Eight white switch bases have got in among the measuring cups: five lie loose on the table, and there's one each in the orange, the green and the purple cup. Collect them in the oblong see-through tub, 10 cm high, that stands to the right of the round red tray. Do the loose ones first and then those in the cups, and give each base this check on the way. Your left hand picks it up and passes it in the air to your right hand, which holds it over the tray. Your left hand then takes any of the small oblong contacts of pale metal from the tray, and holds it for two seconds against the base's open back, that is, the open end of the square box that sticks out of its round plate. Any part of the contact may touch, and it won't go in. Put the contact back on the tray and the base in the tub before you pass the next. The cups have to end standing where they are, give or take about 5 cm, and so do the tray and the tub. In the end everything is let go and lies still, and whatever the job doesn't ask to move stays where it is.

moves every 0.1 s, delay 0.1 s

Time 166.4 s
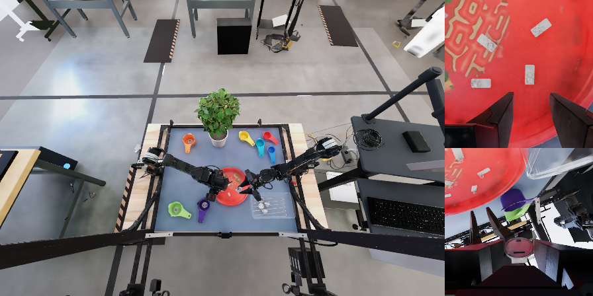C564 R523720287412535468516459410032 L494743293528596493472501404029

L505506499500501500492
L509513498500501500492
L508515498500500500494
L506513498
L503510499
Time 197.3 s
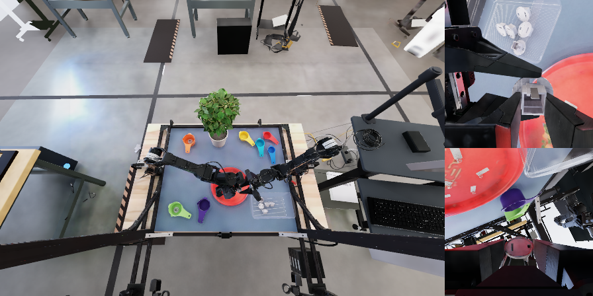C564 R523720287412534468516458411032 L522719288567572484428560466027

hold
hold
hold
L492492502
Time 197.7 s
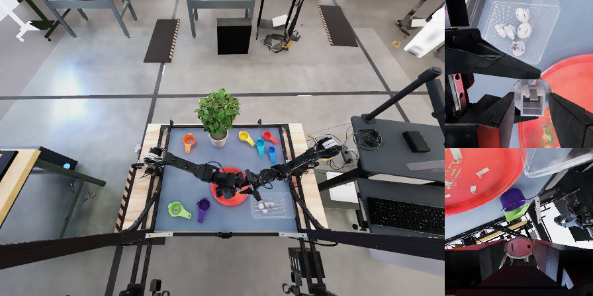C564 R523720287412534468516458411032 L522719288567572484428560466027

L484486504
L478495505497496503500
L475507505494492507500
L477519505492490509500
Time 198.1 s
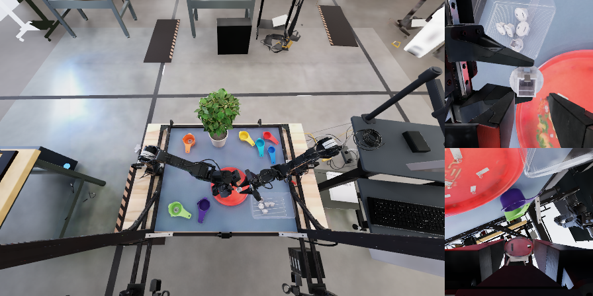C564 R523720287412534468516458411032 L514717290565574485427556460027

L480523503491490509500
L482525503492490509500
L483526503492489509500
L483525503493489509500
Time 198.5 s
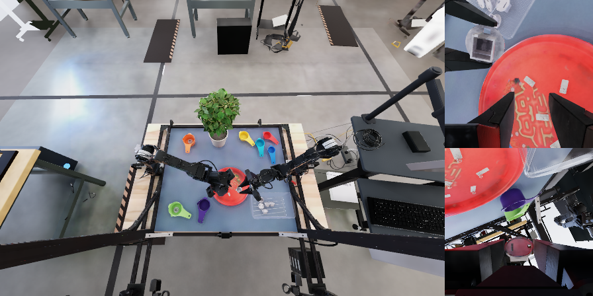C564 R523720287412534468516458411032 L506726292558580486429542444027

L482526503493489509500
L484524502493489509500
L486521502494489508500
L491512501496493505500
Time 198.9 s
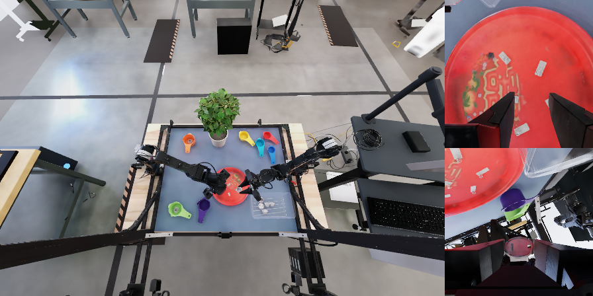C564 R523720287412534468516458411032 L500735292550585488435528430027

L492511501496492505500
L492512501496491507500
L494509501497493506500
L496507501497492505500
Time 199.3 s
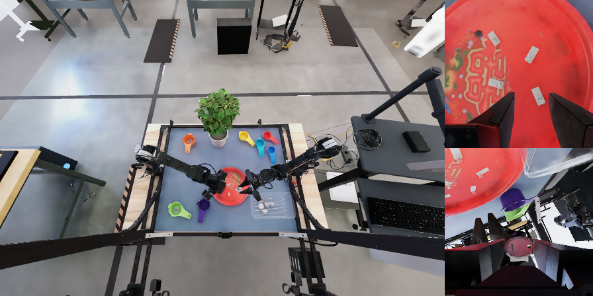C564 R523720287412534468516458411032 L497739293545589489441520422027

L496506501496490506500
L497505500496492505500
L497504500497492505500
L497504501496490506500
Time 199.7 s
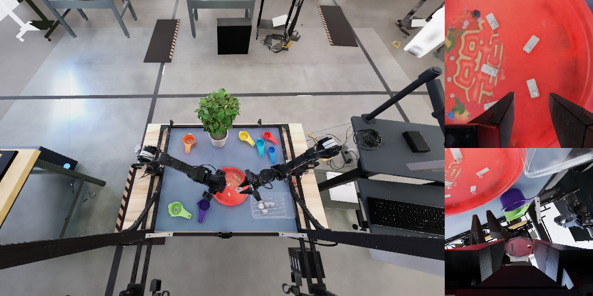C564 R523720287412534468516458411032 L496740293540591490449513415027

L498503500497492505500
L498503500497492506500
L497504500497490507500
L497503500497492505500
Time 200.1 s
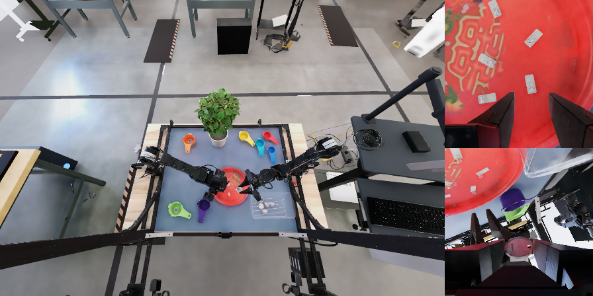C564 R523720287412534468516458411032 L494742293533594492461506408027

L498503500497492505500
L498504500497490506500
L498503500498492505500
L499501501499497502500
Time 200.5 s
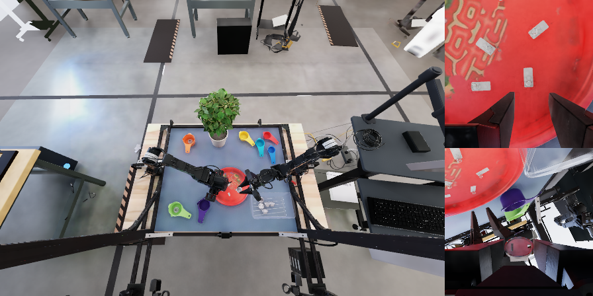C564 R523720287412534468516458411032 L494743293528596492473500404027

hold
hold
hold
hold
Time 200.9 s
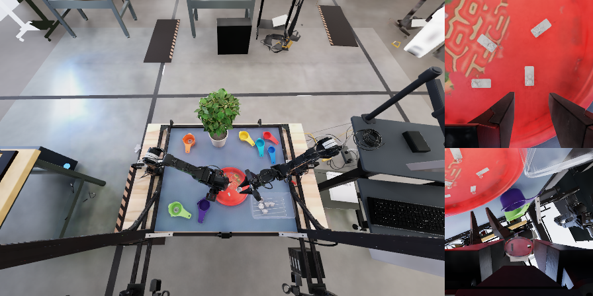C564 R523720287412534468516458411032 L494743293528596492472500404027

L504507498500499500493
L508513497500498500493
L508515497501498500495
L506513499500498500500
L503511499
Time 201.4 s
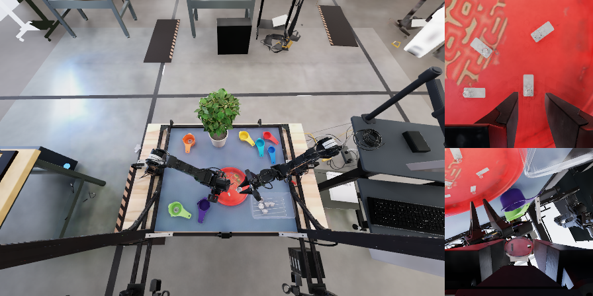C564 R523720287412534468516458411032 L496748292528596493474501403021

L501509500500499500500
L500507500
L500506500
L500505500
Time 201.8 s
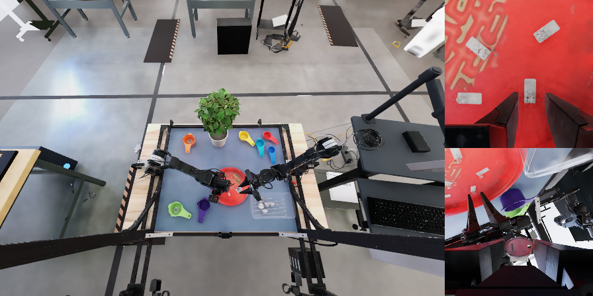C564 R523720287412534468516458411032 L496751292528596493475500403021

L499505500
L500503500500500500480
L500501500500500500480
L500501500500500500490
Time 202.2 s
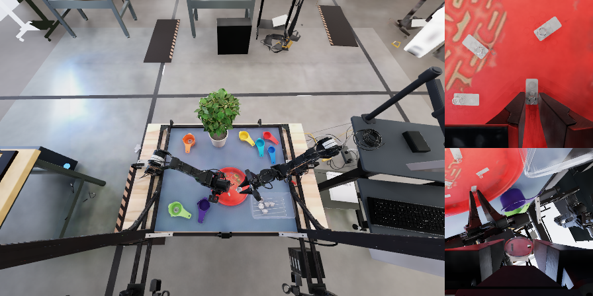C564 R523720287412534468516458411032 L496752292528596493475500403008

L500501500500500500494
L500500500500500500494
L500500500500500500494
L500490500500499499494
L501479500499499497494
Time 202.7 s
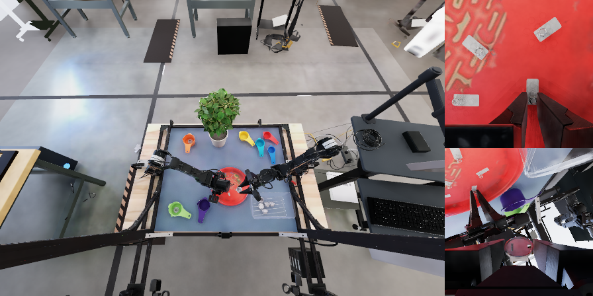C564 R523720287412534468516458411032 L496751292528596493475500403008

L507469499497497490494
L512464498496495484494
L515463497494493482494
L516462496494494482494
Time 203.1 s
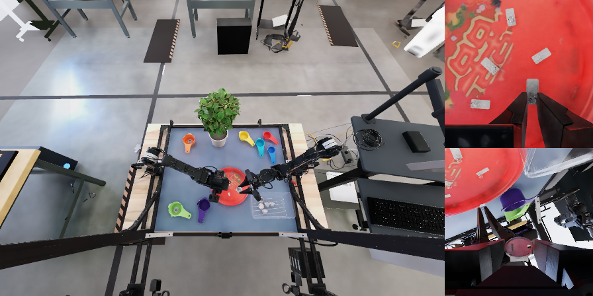C564 R523720287412534468516458411032 L501738291546588491481500402008

L515466497494494482494
L514468498494494482494
L510475498493495483494
L509478498493495482494
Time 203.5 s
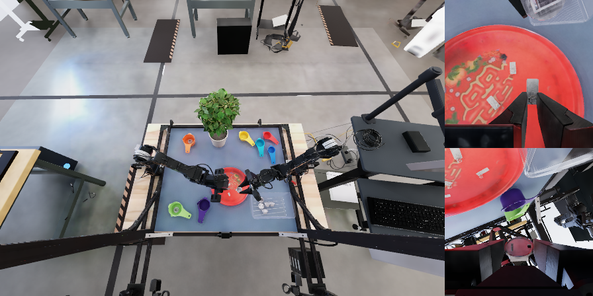C564 R523720287412534468516458411032 L507726290567573488488495401008

L507482498492496482494
L507484498492496482494
L506487500492496482494
L504490499492497482494
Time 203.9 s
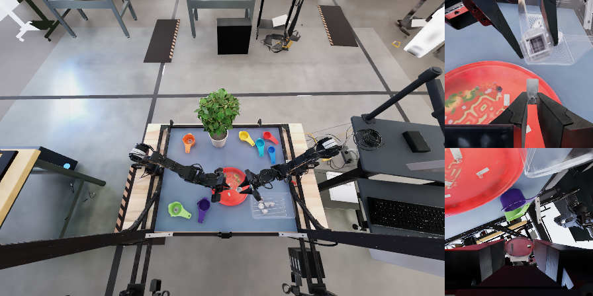C564 R523720287412534468516458411032 L510720289584553486492487401008

L502494500495498489494
L500497500498499496494
hold
hold
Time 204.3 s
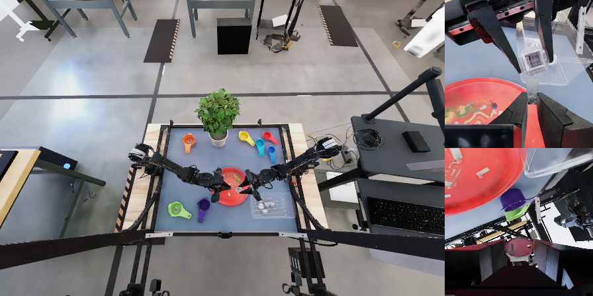C564 R523720287412534468516458411032 L510718289589544486492483402008

hold
hold
L507495501500500501494
L514488501
L516489500500501502494
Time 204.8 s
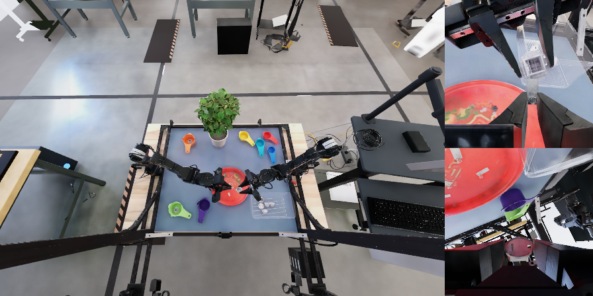C564 R523720287412534468516458411032 L513716290589544486493483402008

L514494500
L508498499
L507501499500501501494
L507503498
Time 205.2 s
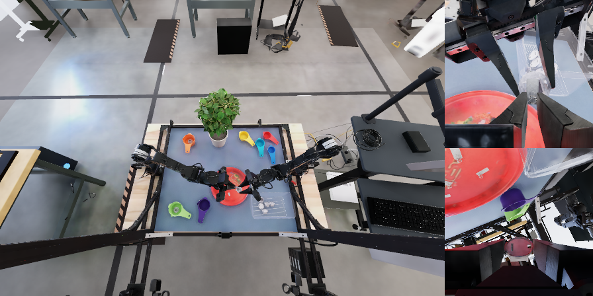C564 R523720287412534468516458411032 L517715290587546485492483402008

L505503499
L504502499
L504504499
L503503499
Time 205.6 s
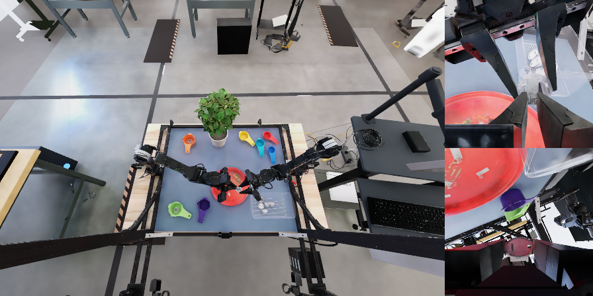C564 R523720287412534468516458411032 L519716289587547485492483402008

L502502499
L503503499
L504503499
L504503499
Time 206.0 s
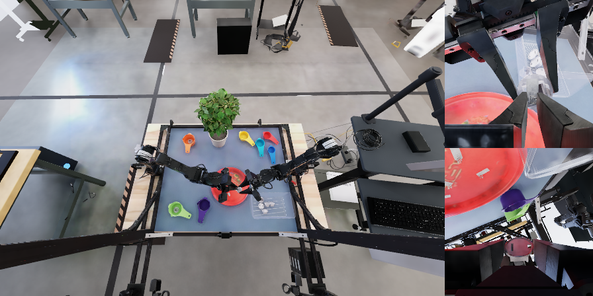C564 R523720287412535468515458411032 L520717289587547485492483402008

L502503499
hold
hold
R499498501
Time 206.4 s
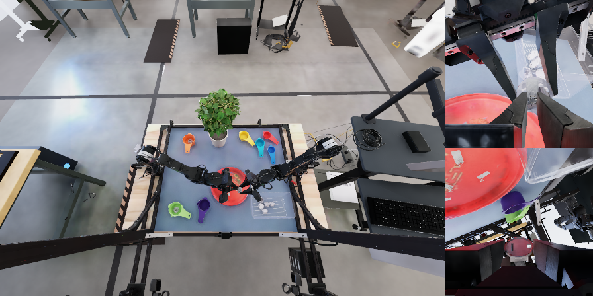C564 R523721286412536468516458411032 L520717289587546485492482402008

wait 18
L497498501
L494495501
L489498503501500502494
L486501503501500504494
R501502499 L491502502
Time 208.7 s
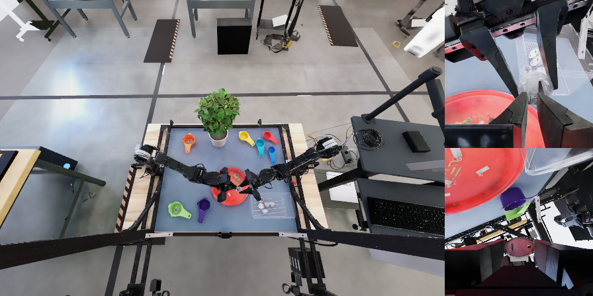C564 R523720287411534468516458411032 L517716290586549485492483402008

R506503497503499498490 L494505501502501503494
R511504494506498498490 L493510501503501504494
R508502496504499498490 L494507501502501503494
R508502496505498498490 L495508501502501505494
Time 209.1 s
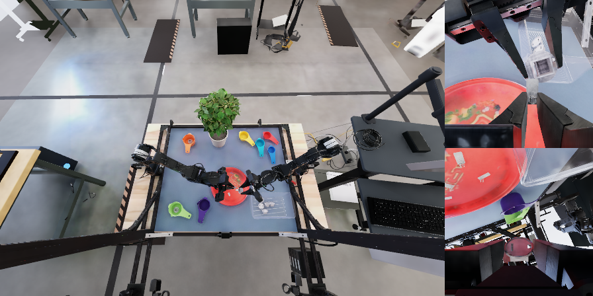C564 R526721285413538469517463409032 L514719290583553486492485401008

R510503495508497497490 L494511500503502507494
R513504492510495497490 L492514500504502508494
R508502496506497498490 L495508500502501505494
R508502495506497498490 L496508501502501505494
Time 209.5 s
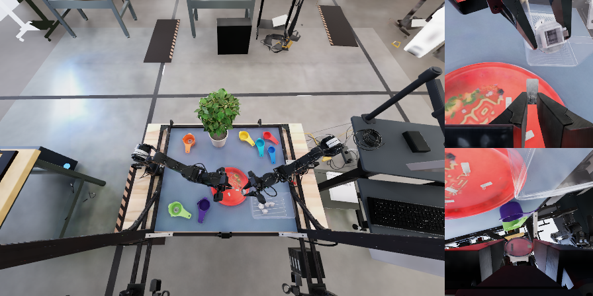C564 R530722283416544468521472406032 L511723290578561486491488401008

R510502494509496497490 L495511501504502507494
R513503493511495496490 L493514501504503509494
R508502496507496497490 L495508500503502506494
R508502496507496497490 L495508500503502506494
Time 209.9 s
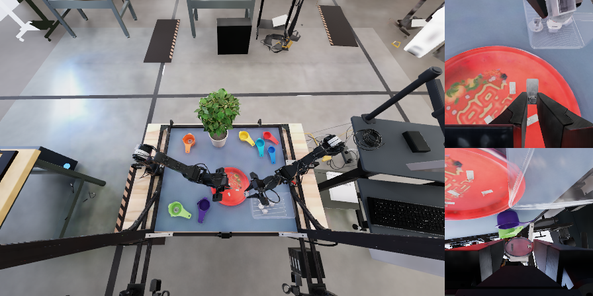C564 R534723281420551469525482405032 L509727291571569487490492401008

R510502494510494496490 L494511500503502508494
R511503493510493496490 L494512501503502508494
R511503494510493496490 L494512500503503508494
R512503494512492496490 L494511501504503509494
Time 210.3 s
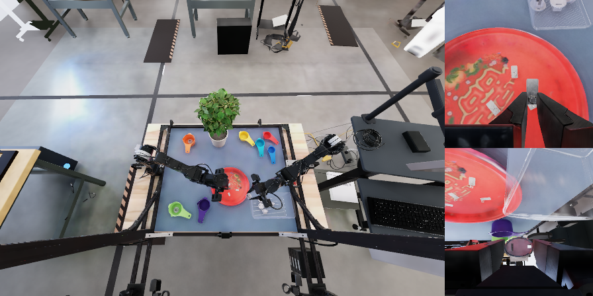C564 R538724279425559469533492406032 L507731291564576488488495401008

R511503495511493496490 L494510501504503508494
R511502494510492496490 L494511500503503509494
R512503493511491495490 L493513500503503509494
R508502496508494496490 L495509500502502506494
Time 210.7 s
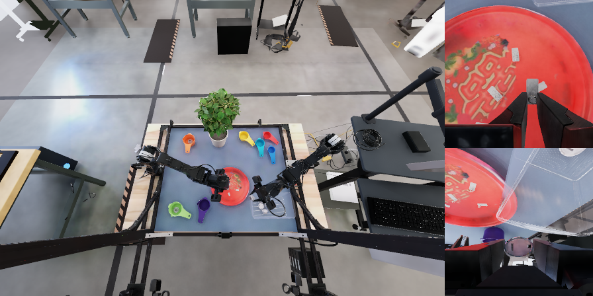C564 R542724276433568470544504410032 L504735292553584489484498401008

R508502496508493496490 L496509501502502506494
R510503495510491495490 L495510500503503508494
R508502496507493497490 L495508500502502506494
R508502496507493496490 L495509500502502505494
